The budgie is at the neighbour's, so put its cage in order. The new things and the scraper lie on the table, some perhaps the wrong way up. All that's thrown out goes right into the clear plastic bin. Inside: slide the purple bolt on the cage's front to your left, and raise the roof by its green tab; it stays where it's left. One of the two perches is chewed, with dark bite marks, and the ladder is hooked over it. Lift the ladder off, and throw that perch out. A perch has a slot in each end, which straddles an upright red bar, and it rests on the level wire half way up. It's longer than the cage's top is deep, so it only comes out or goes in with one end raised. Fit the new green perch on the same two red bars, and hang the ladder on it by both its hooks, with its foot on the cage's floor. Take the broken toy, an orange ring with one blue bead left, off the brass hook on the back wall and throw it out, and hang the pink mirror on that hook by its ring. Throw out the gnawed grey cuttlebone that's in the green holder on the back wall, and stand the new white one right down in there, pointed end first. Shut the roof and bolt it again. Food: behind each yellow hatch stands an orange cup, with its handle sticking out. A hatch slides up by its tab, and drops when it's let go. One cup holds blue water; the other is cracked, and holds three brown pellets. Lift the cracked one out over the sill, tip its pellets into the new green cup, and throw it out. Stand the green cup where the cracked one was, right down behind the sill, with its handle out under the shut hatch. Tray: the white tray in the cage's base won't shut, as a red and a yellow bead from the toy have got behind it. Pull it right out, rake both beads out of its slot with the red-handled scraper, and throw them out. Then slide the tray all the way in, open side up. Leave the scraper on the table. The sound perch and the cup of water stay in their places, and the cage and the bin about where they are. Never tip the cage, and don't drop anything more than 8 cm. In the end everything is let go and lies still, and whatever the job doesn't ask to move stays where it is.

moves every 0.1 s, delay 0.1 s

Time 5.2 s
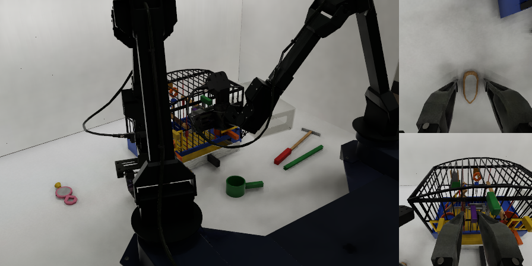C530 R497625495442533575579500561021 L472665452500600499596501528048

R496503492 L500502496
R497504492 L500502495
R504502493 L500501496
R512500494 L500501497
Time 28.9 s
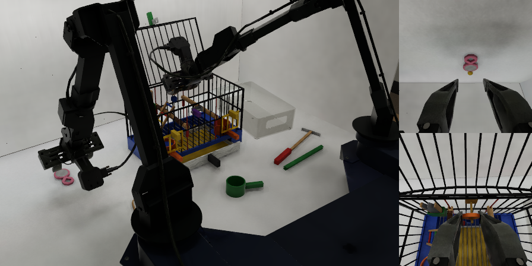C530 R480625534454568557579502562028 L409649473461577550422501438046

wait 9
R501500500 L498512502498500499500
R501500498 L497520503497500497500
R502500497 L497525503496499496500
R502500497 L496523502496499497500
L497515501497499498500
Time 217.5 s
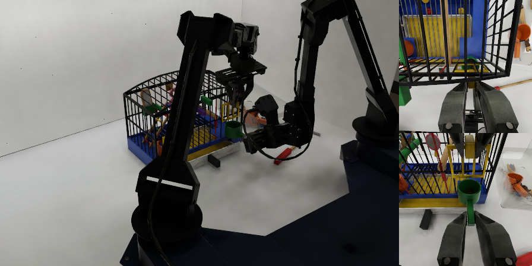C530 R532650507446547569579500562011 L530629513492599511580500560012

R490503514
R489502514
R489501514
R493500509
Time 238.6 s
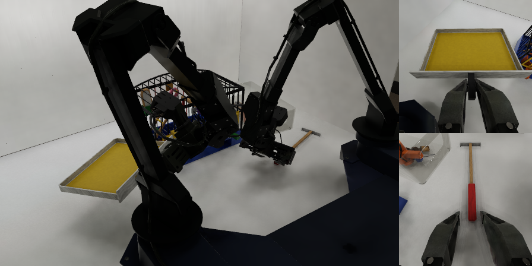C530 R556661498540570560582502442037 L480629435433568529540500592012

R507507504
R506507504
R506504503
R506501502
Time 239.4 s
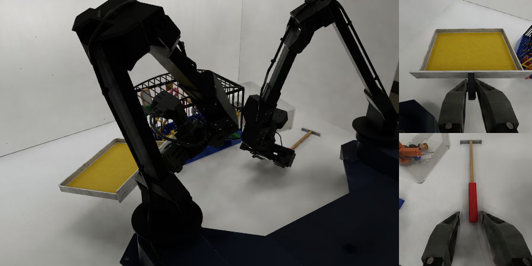C530 R557663499540569560582503442024 L480629435433568530540500592012

R504500501500501499476
R503500500500500499485
R503500500500501499485
R502500500500501500485
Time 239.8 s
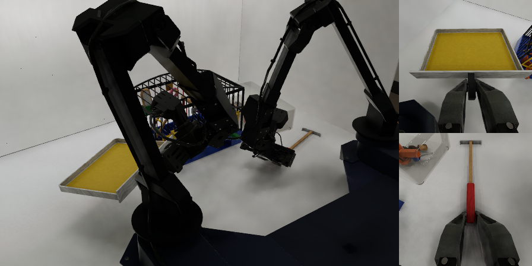C530 R557663499540569560581503442015 L480629435433568530540500592012

R502500500
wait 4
R498486499500499501490
R497471498
R495469495499498502490
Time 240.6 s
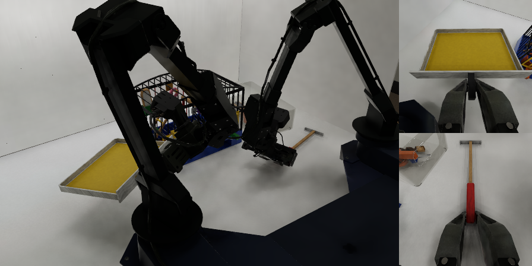C530 R558661499542569559581502441015 L480629435433568530540500592012

R496476492499497502490
R498484486499495501490
R498488482498492501490
R498490474497488501490
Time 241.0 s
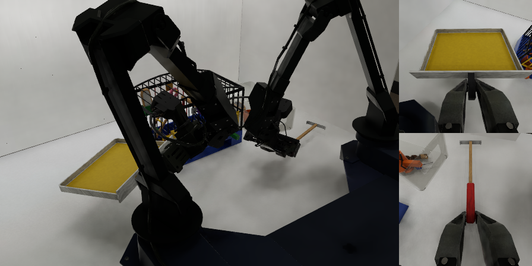C530 R559654496540571559582501443015 L480629435433568530540500592012

R499491469496486501490
R498491464496482502490
R497491463495479502490
R495490464495477502490
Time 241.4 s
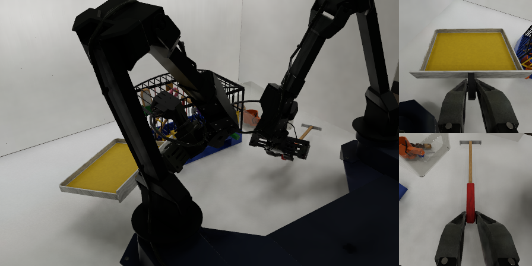C530 R560652486529574561591498458015 L480629435433568530540500592012

R495490466496476502490
R494489467497476502490
R494489467498475502490
R495489467497475502490
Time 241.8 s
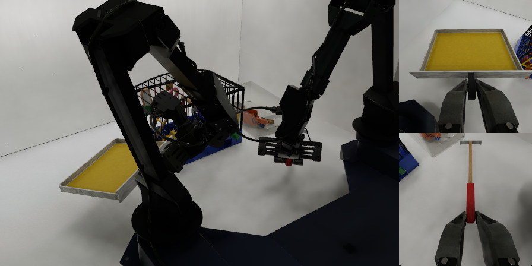C530 R559650477514576563598498481015 L480629435433568530540500592012

R496490467497476502490
R497492468496476503490
R497493469496476504490
R496494472495476504490
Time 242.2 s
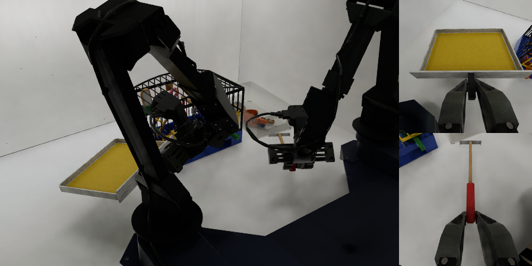C530 R559647467496579561600499507015 L480629435433568530540500592012

R494494474495476504490
R491494477496476504490
R489494478496476504490
R484493480497475503490
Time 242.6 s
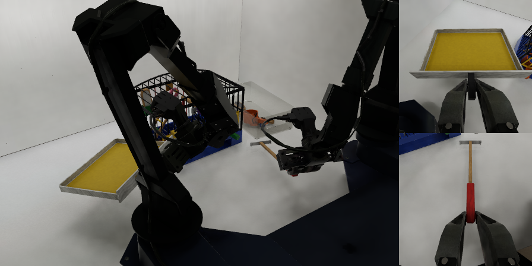C530 R557646461478582553594504533015 L480629435433568530540500592012

R480493482498475503490
R475496490498480501490
R475499497499485500490
R475500502499490499490
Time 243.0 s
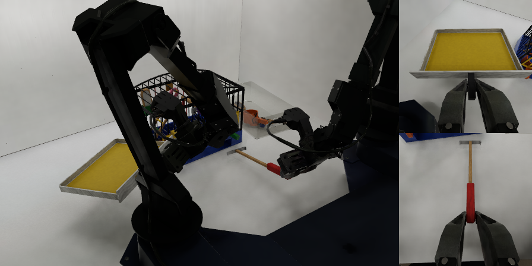C530 R551645457465583544583506555015 L480629435433568530540500592012

R479501504499492499490
R484500500500495500490
R486500499500496501490
R487500499500497501490
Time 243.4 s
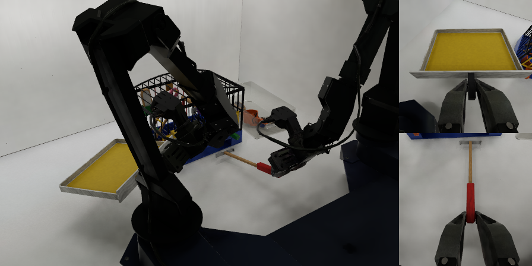C530 R546647460464584541579504561015 L480629435433568530540500592012

R487500500499497501490
R487500501
R487500500
R488501501500497500490
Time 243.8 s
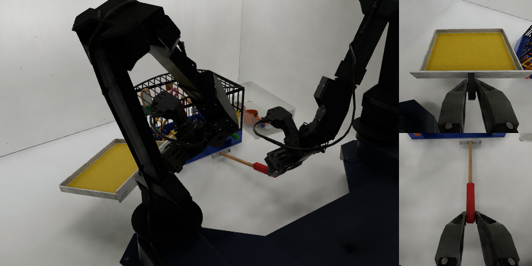C530 R544648462464584540579504562015 L480629435433568530540500592012

R489500499
R490498497
R491497495
R492497495
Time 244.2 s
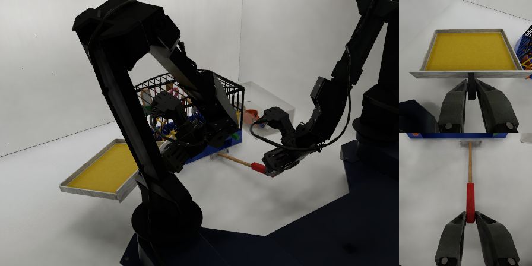C530 R544648463465585540578503562015 L480629435433568530540500592012

R492497494
R492497494
R494498496
R496498497
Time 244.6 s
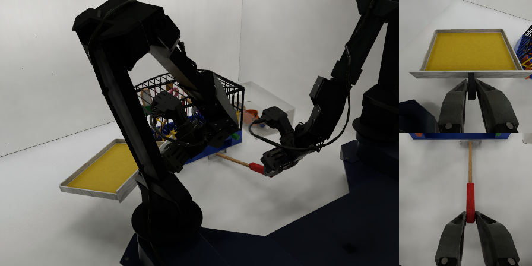C530 R542648462464585539577504563015 L480629435433568530540500592012

R498500498
hold
hold
hold
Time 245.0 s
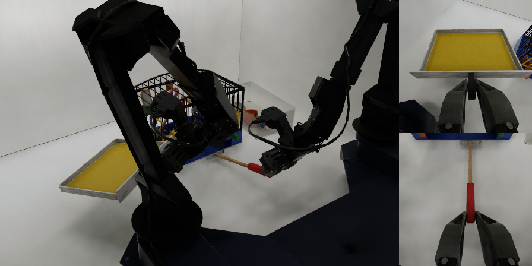C530 R542648462463584539577504564015 L480629435433568530540500592012

hold
R495506512503500502490
R490513525506501503490
R493512524505501502490
R488512524505501503490
R482513525505500504490
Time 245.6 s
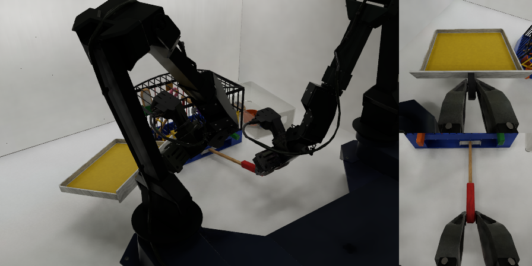C530 R537650467460581543577505563015 L480629435433568530540500592012

R487511520504500503490
R484511522505500503490
R481513525506500504490
R485511522505500503490
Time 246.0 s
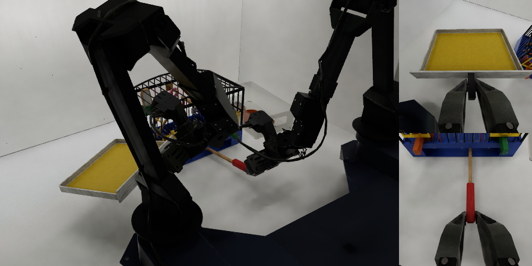C530 R532655474456577547577504564015 L480629435433568530540500592012

R486509523504500503490
R486508521504500503490
R486508521504501503490
R492505515503501503490
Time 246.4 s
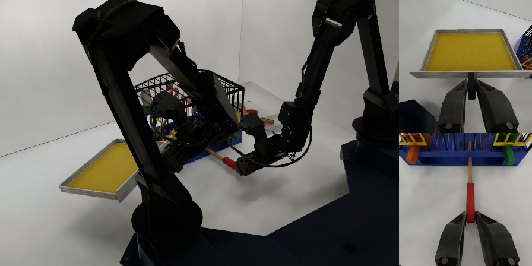C530 R526659482454572551576503564015 L480629435433568530540500592012

R493502512
R494501511
R493499512
R496499509
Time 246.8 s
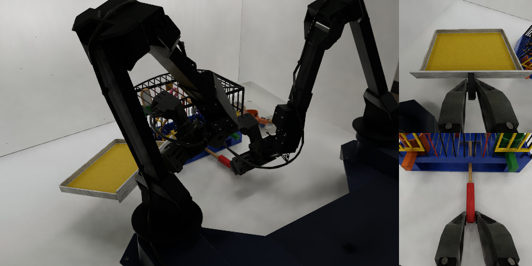C530 R524660485452571552576503565015 L480629435433568530540500592012

R497499506
R497499506
R496500508
R496500509
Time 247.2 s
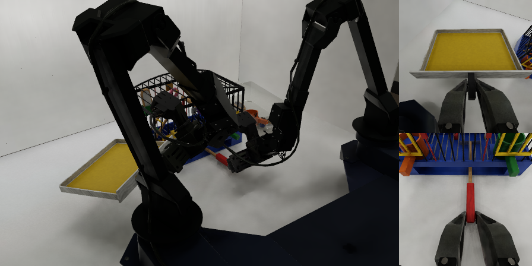C530 R522660488452571552576504564015 L480629435433568530540500592012

R496500508
R498499505
R500499503
hold
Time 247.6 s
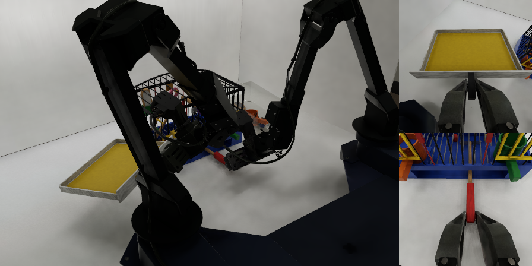C530 R521661490453571552577504564015 L480629435433568530540500592012

hold
hold
R501498501
hold
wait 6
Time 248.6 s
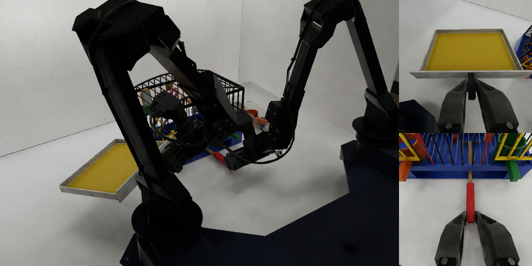C530 R521660490453571552577504564015 L480629435433568530540500592012

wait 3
R498501506
R494500511501500500490
R490500516
R487500516
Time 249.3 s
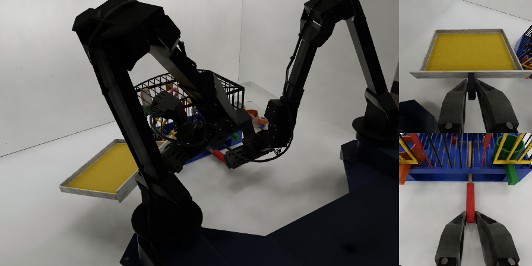C530 R520660493453570553577503564015 L480629435433568530540500592012

R485502515
R485502515
R490503510
R492501506
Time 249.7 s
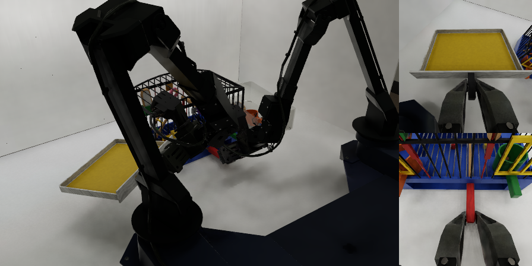C530 R517660497453571553577503564015 L480629435433568530540500592012

R490502499
R486501493
R484501490
R484502487
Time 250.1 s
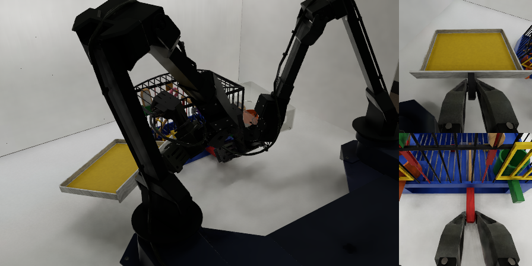C530 R515660498454571554578503562015 L480629435433568530540500592012

R482501484
R482501485
R486502488
R490502491
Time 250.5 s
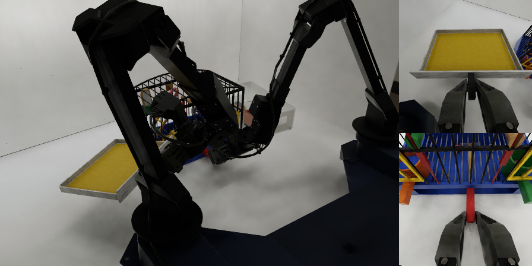C530 R511660495454571554578503562015 L480629435433568530540500592012

R494502493
R495502494
R501500486
R509499478
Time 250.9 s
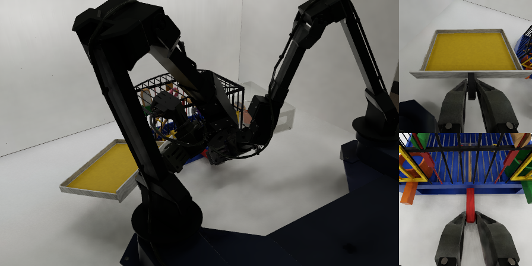C530 R510660494454570554578504563015 L480629435433568530540500592012

R515499475
R517499476
R520498472
R524498468
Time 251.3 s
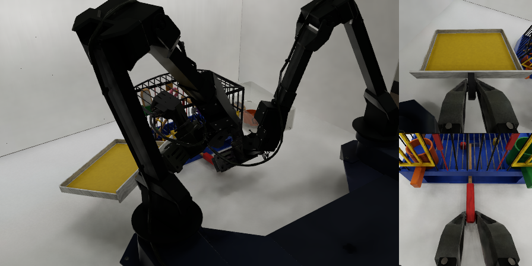C530 R514660487453570553577503564015 L480629435433568530540500592012

R518498474
R515496480498499499490
R515493483497500498490
R517490480495500497490
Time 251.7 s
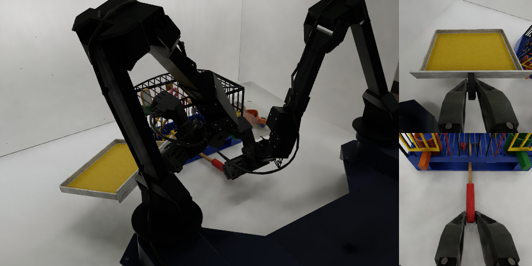C530 R520659479453571553577503564015 L480629435433568530540500592012

R518490476495499497490
R521488473494500496490
R524486469493500496490
R520490475494500496490
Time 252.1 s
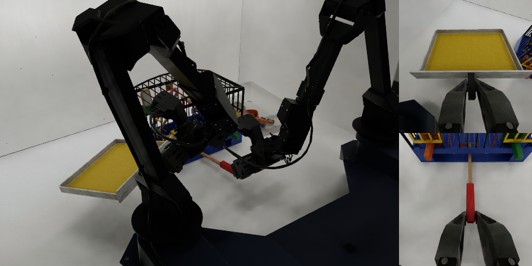C530 R526655471456576548577504564015 L480629435433568530540500592012

R519491478495500496490
R518492480495501496490
R517492480495500497490
R514494484496500498490
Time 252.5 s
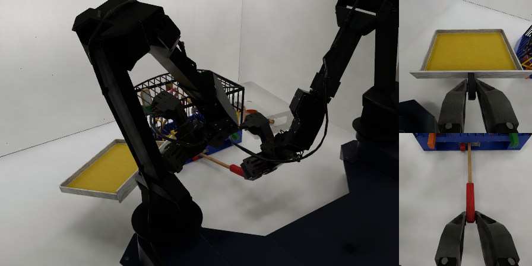C530 R532651462460581543577505563015 L480629435433568530540500592012

R511496487497500498490
R510497489498500498490
R508498490
R507499492499500498490
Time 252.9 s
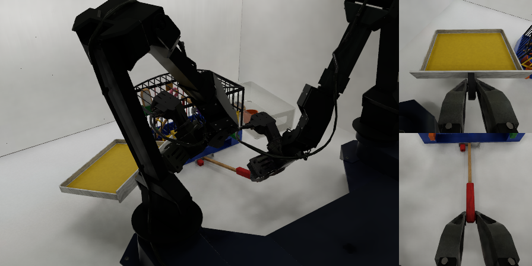C530 R534649459461583541578506563015 L480629435433568530540500592012

R505499492
R504498491498500499490
R504497490498499499490
R502497491
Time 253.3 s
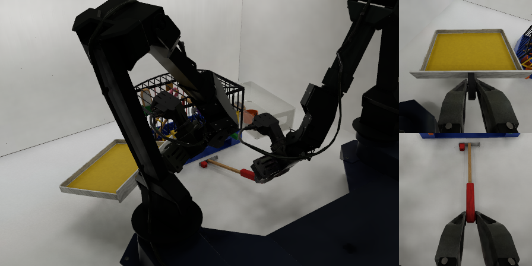C530 R537649457463584540578504562015 L480629435433568530540500592012

R500499494
R498499495
R498499496
R498499496
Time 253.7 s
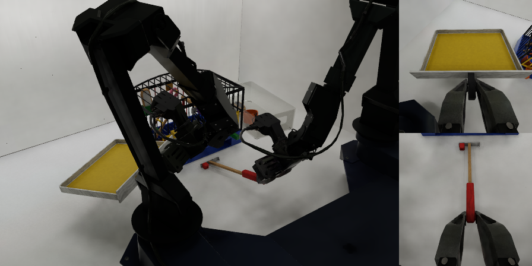C530 R537649456464585539578504563015 L480629435433568530540500592012

R498499496
R498500497
R499500498
hold
hold
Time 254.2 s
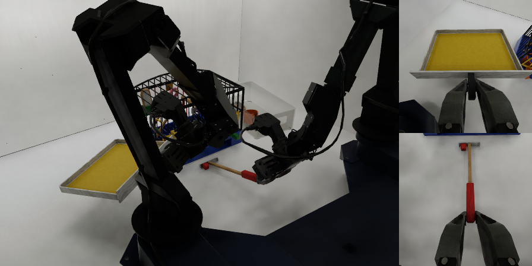C530 R537648455463585539577505563015 L480629435433568530540500592012

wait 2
R502504515503501501490
R505507530506502502490
R509510539508503501490
R506514542508502501490
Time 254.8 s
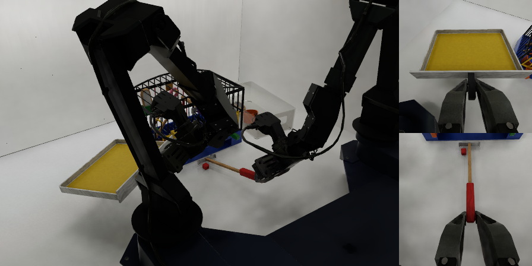C530 R537649458460582541577506563015 L480629435433568530540500592012

R501516541507501501490
R493517537507501502490
R488516534506501503490
R486517533506501503490
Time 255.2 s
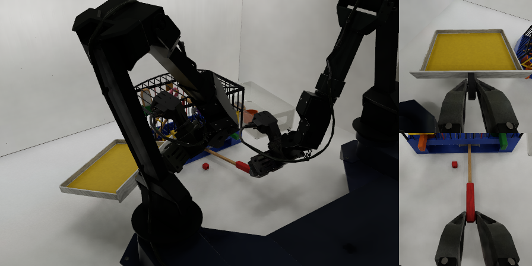C530 R534653469457577547577505563015 L480629435433568530540500592012

R485518534507501503490
R484516533507501503490
R485514530506501503490
R487511525505501502490
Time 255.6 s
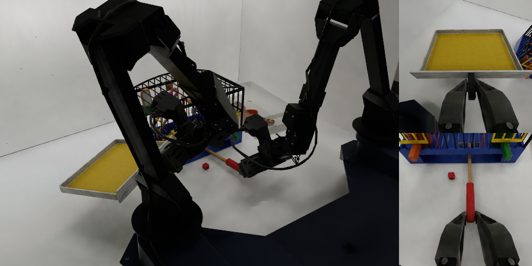C530 R529659479454572552577504564015 L480629435433568530540500592012

R493508519504501501490
R494504517
R494500516
R495500515
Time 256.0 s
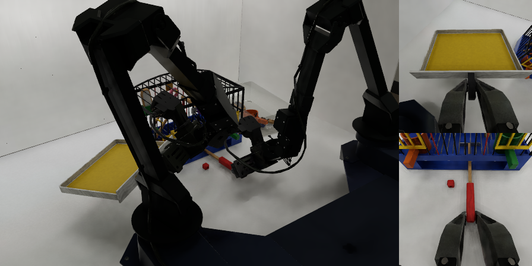C530 R524661484452569554576503565015 L480629435433568530540500592012

R497500514500502500490
R497500512
R498500512
R498500511
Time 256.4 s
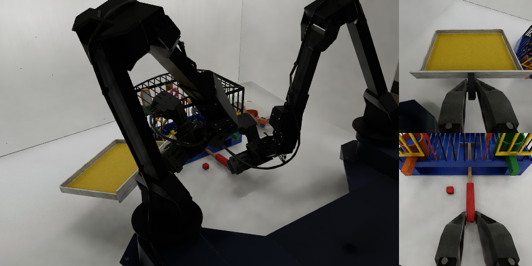C530 R522660487451569554577504564015 L480629435433568530540500592012

R497500510501502501490
R500500509
R501500507
R502500506
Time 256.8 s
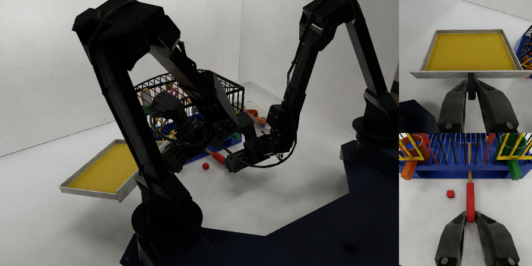C530 R521660488451569554576504564015 L480629435433568530540500592012

R503500506
R503501506
R503500506
R503501505
R503501503
R503501501
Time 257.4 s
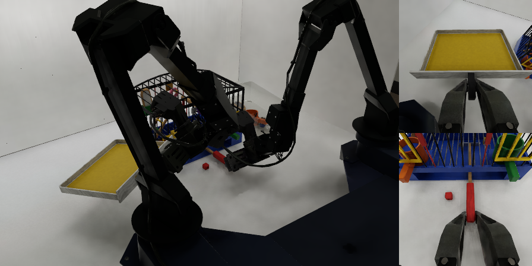C530 R521660489451568555577504563015 L480629435433568530540500592012

R502501501
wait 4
R498500504500500499490
R495499508
R493499511
R489499511
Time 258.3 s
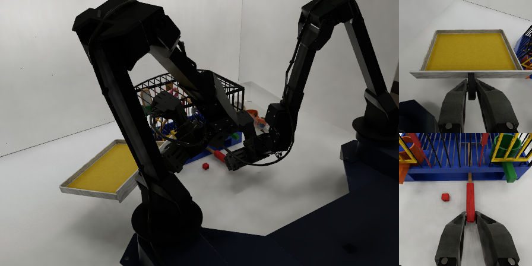C530 R521661492453569555578503562015 L480629435433568530540500592012

R486498510
R486499510
R486499510
R486499510
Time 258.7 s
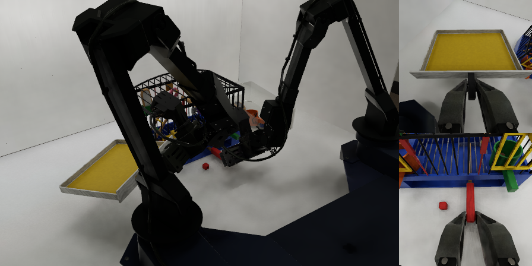C530 R519661496453569555578503562015 L480629435433568530540500592012

R489498506
R492498502
R499497501
R505495504
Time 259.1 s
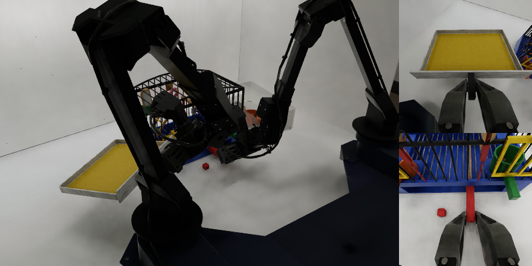C530 R517661499453569555578503562015 L480629435433568530540500592012

R511497507501498499490
R513498509
R509498508
R506497508
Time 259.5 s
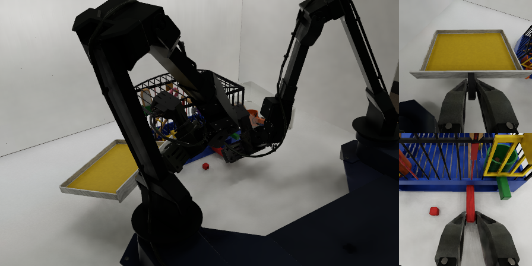C530 R521661501454569555578502563015 L480629435433568530540500592012

R503497506
R500496503
R498495500
R498495499
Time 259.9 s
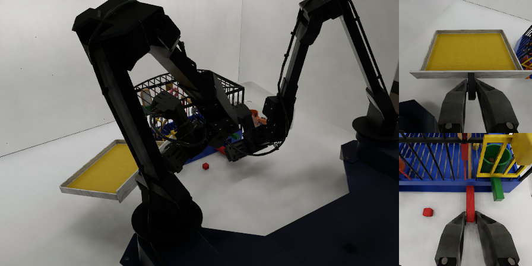C530 R522661503454569555577502563015 L480629435433568530540500592012

R504495491
R510494483
R513495476
R513496474500498502490
